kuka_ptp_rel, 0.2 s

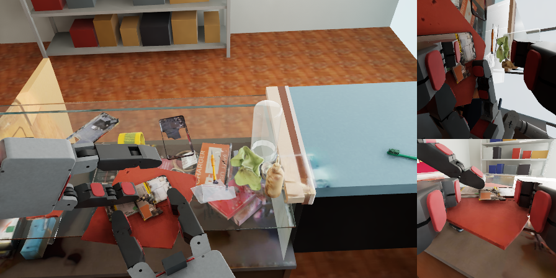R joints -70 108 147 80 -59 -98 -84, 454 142 9, 91 42 -6, 42 -91 -1, 106. L joints 35 76 -80 -110 -66 100 -71, 503 152 67, 42 -75 -51, 3 -55 84, 106. Camera -3 -2 676, 71 0 -71, -3 -100 -3

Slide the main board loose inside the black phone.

R: PTP_REL {A1 0.01, A2 -0.04, A3 -0.01, A4 0.05, A5 -0.01, A6 -0.02, A7 -0.01}
L: PTP_REL {A1 0.10, A2 -0.09, A3 -0.23, A4 0.18, A5 -0.53, A6 0.09, A7 0.40}
